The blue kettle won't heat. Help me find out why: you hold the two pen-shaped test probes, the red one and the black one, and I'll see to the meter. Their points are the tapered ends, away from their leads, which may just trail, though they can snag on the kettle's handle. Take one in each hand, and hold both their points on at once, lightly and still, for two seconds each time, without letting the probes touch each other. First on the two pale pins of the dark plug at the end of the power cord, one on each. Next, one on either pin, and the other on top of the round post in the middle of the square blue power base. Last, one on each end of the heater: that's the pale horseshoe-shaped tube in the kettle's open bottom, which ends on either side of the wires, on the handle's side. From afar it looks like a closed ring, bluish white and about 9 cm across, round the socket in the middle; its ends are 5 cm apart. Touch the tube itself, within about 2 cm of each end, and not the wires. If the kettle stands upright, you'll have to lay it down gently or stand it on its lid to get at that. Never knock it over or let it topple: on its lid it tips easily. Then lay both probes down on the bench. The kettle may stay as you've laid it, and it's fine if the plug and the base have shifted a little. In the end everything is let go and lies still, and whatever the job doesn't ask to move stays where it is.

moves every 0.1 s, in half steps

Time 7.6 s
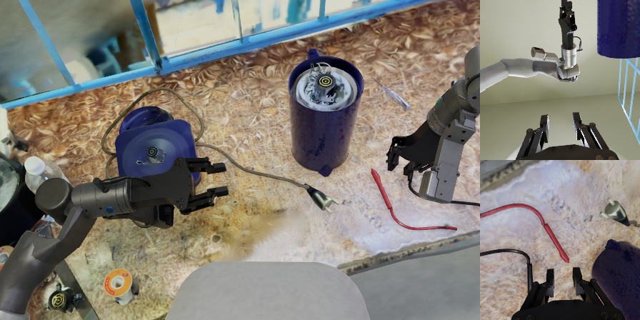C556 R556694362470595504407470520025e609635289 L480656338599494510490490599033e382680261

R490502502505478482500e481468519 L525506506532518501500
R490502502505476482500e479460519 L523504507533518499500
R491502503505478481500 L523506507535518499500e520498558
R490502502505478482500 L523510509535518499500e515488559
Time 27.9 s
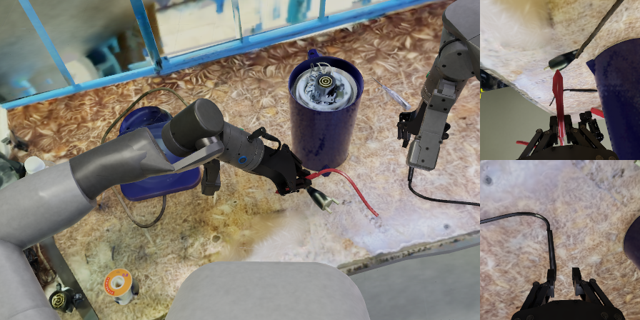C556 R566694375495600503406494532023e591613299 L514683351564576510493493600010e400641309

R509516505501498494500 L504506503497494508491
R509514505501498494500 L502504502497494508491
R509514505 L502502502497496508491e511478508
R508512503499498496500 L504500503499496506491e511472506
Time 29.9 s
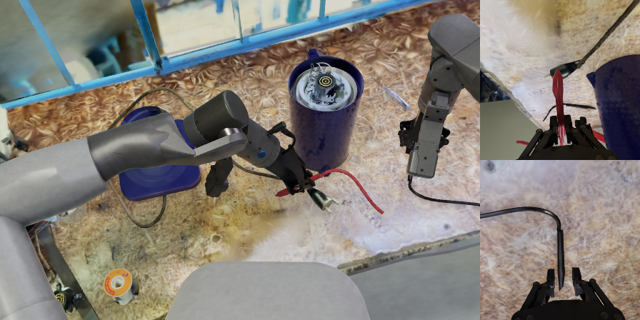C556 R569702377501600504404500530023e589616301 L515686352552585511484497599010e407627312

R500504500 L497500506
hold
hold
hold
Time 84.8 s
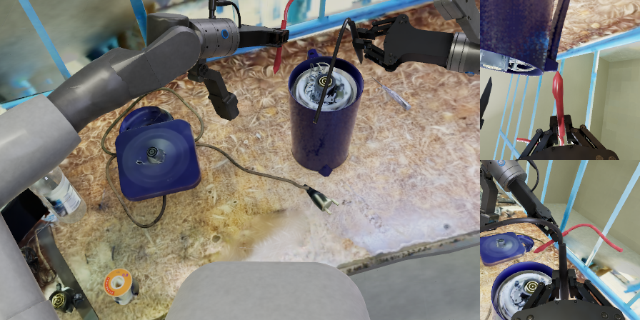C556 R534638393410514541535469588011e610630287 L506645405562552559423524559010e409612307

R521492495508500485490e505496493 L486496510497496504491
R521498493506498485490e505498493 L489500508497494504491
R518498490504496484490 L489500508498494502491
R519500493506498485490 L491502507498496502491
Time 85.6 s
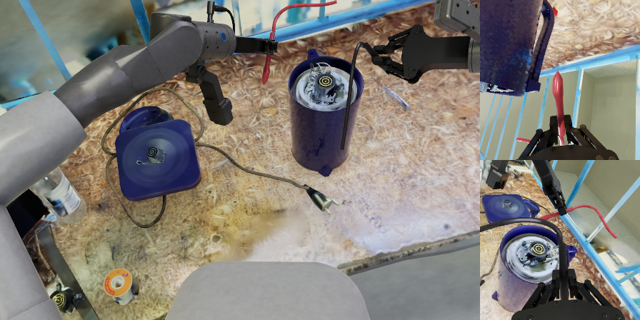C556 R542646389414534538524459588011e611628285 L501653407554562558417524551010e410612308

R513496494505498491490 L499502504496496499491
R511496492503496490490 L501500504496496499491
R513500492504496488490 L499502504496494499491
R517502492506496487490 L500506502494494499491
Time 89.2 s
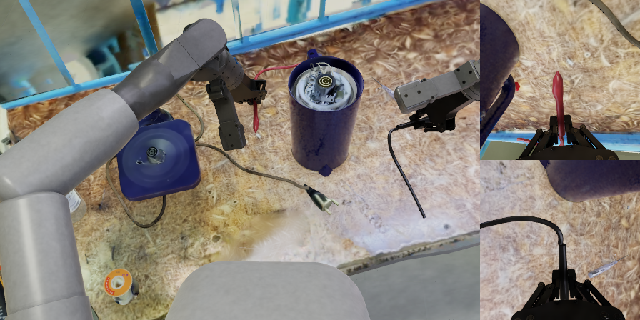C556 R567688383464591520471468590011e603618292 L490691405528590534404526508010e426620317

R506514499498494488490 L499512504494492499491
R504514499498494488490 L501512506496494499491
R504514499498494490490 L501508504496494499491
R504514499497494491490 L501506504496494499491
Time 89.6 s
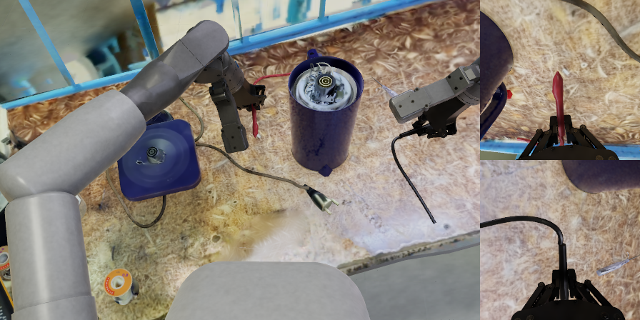C556 R569693382472595517465474590011e600618294 L489696405525592531403525503010e428623318

R505514497499492490490e487488508 L499506506496494499491
R505516497499492490490e487488506 L499508504496494499491
R505514497499492490490 L499510504496492499491
R504514499499492490490 L501510504496492499491
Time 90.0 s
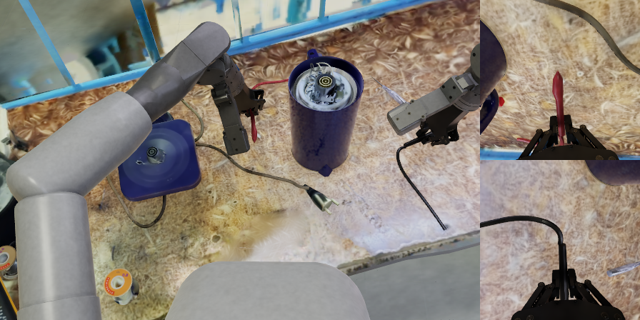C556 R572698381480597514460479589011e598617295 L488700404522594527403524498010e430625319

R500508500499494494490 L503502507
R498510502500494498490 L501500506496494497491
R500514502502494498490 L497502504492492497491
R500516500503496496490 L495504503492490497491
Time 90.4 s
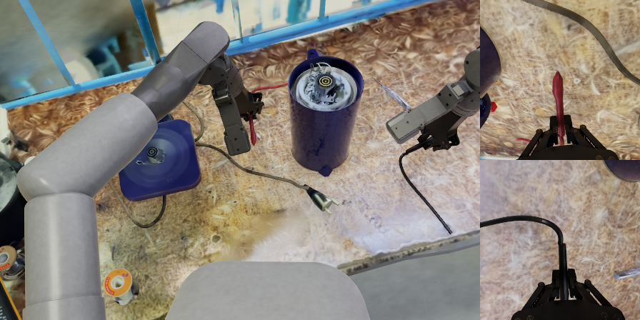C556 R574702381484598513456482588011e597618296 L487703404521595523403523492010e432627320

R498512500501496496490 L497502504494492497491
R498510502 L499500504496492499491
R496508501502494498490 L501498504496492499491
R498506502502494498490 L503496505496494497491
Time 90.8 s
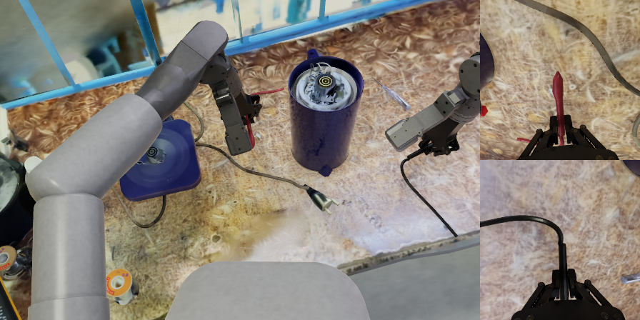C556 R575706380487598512454483587011e597619297 L485705403519596519403522487010e435629321

R496504501 L501496504496494497491
R495504503e504512501 L501496504497494495491
R493502505 L503496505497494495491
R491500505 L503498505497496495491
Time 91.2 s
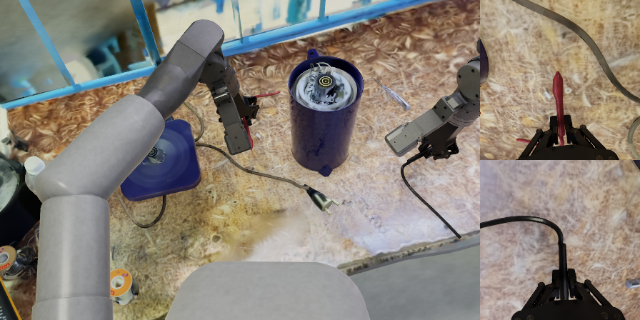C556 R575708380488599512453484587011e598620297 L484707403519597516404521483010e436630321

R491498505 L506496503499496496491
R491496505 L505496505499494496491
R491496505 L505494505499496496491
R493496505 L505494505498496498491
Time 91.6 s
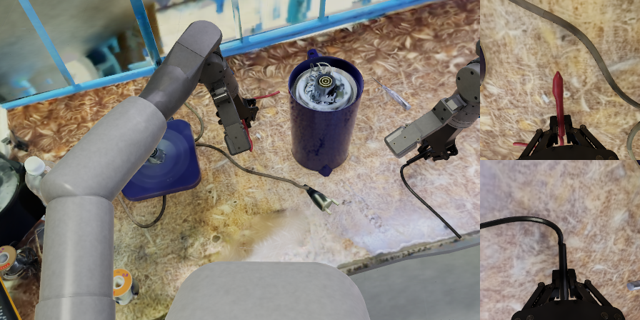C556 R575709380487599512453484587011e598621297 L483709402519597513404521481010e437632321

R493496505 L505494505
R493496505 L505494505499496496491
R493494505 L505492505
R493494505 L507492505
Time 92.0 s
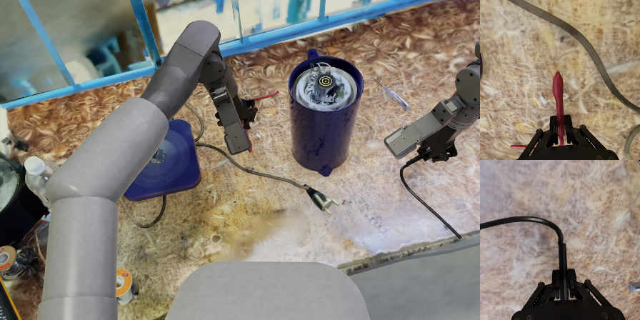C556 R575710380487599512453484587011e598621297 L483710402519597512405521479010e438633322

R493496505 L509494505
R493496505 L509496505
R493496505 L507496505
R493496505 L507494507
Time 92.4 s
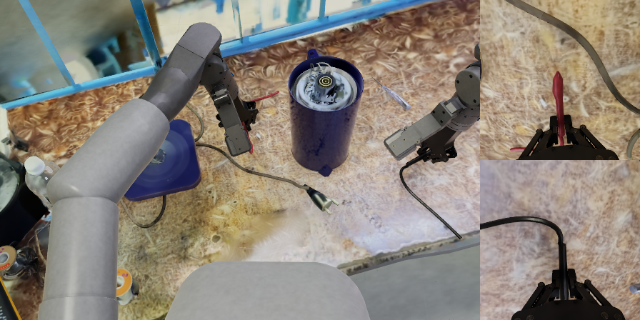C556 R575711380487599512453484587011e598622297 L483711402519597512405521479010e438634322

R493496505 L507496507
R493494505 L507494507
R493492505 L507490505
R493492507 L505488507
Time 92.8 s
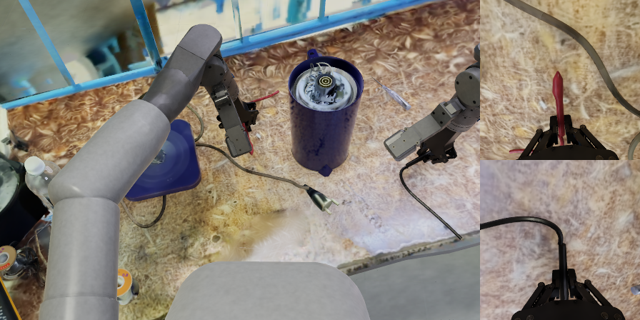C556 R575711380487599512453484587011e598622297 L483711402519597512405521479010e438634322

R493492507 L505488507
R493492505 L505490505
R493494503 L503492505
R496496501 L502496502
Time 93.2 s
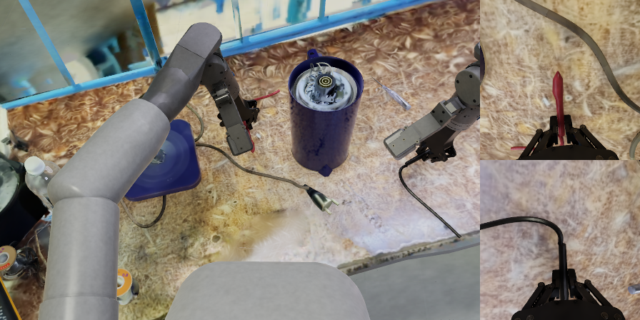C556 R575711380487598512453483586011e598622297 L484710403520597513405523479010e438634322

R498498502
hold
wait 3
R500498500500500498514 L500500500500500500514
R500500500500500498511 L500500500500500500513
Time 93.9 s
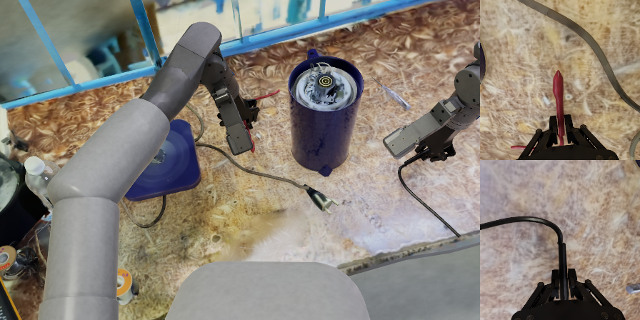C556 R574710380487598512453483586016e598622297 L484710403520597513405523479015e438634322

R500500500500500500509 L500500500500500500510
hold
hold
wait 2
R500492498 L500492500
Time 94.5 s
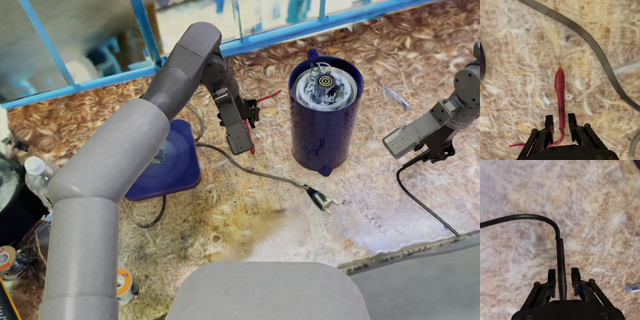C556 R574710380487598513452482586021e597621297 L484710403520597513405523479021e438634322

R500484498 L500484500
R500474500 L500474500
R500468502 L500470500
R500466502 L500470500
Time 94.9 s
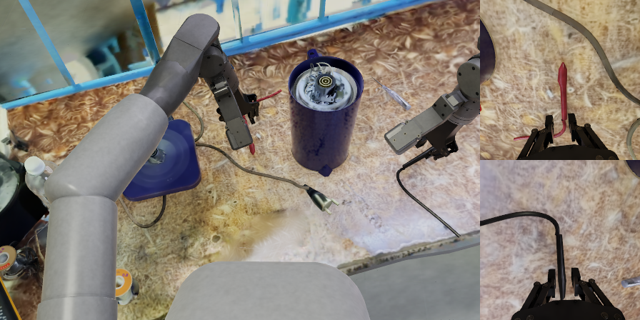C556 R575706380487598512453483586021e598620297 L484705403520597513405523478021e438632321

R500468502 L498472500
R500468502 L498472500
R498468502 L500470500
R500466502 L500470502
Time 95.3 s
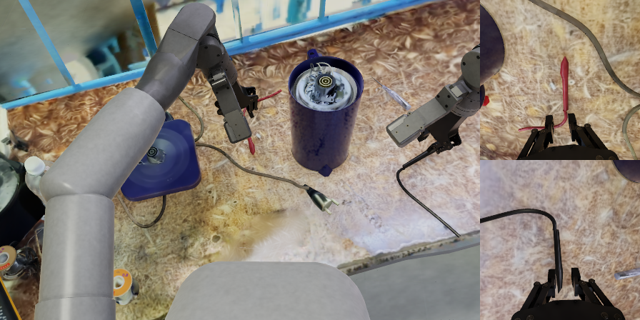C556 R574700380487598512452483586021e598618296 L484699403520597513405523478021e438629321

R500466502 L500468502
R500470502 L502472500
R500472502 L502474500e509478495
R500470502 L500476500e511478496
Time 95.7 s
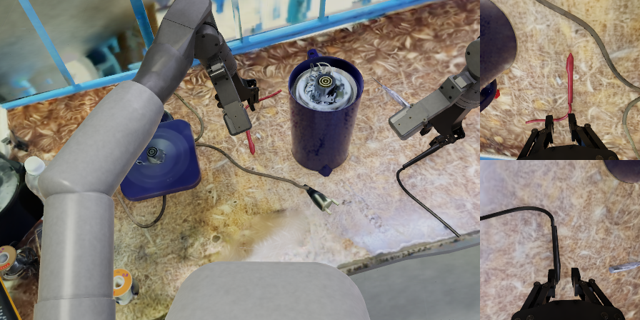C556 R574695380487598512453483586021e598616295 L485694402522597512405524478021e439627321

R500480502 L491486505
R500490502 L493496503
hold
hold
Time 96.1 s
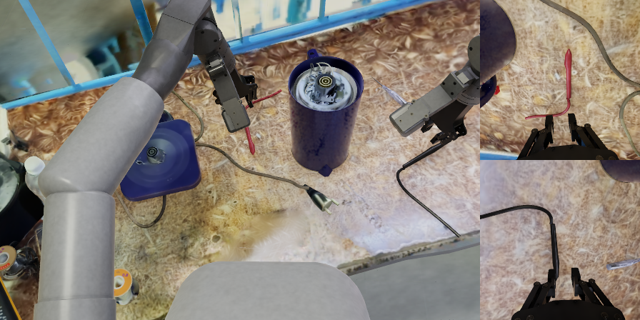C556 R575693380487598512453483586021e598615295 L484692403521597513405523478021e440625320

hold
hold
hold
hold
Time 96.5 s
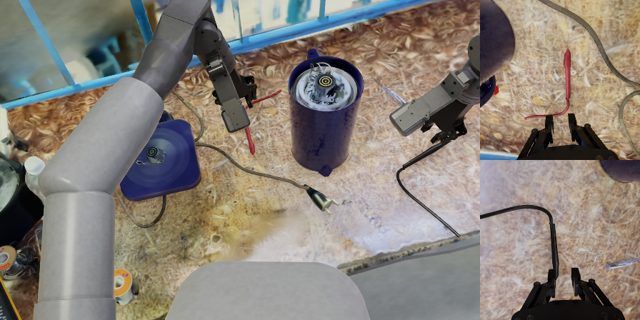C556 R574693380487598512453483586021e598615295 L484693403521597513405523479021e440625320

hold
hold
hold
hold
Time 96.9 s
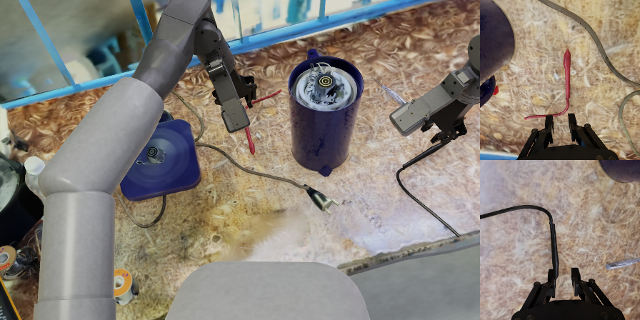C556 R574693380487598512453483586021e598615295 L484693403520597513405523478021e440625320

hold
hold
hold
hold
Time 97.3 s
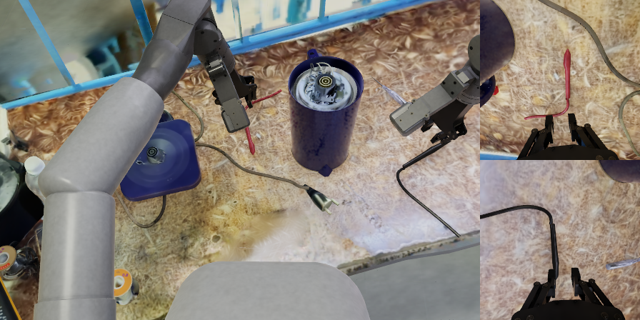C556 R574693380487598512453483586021e598615295 L484693403520597513405523479021e440625320

done
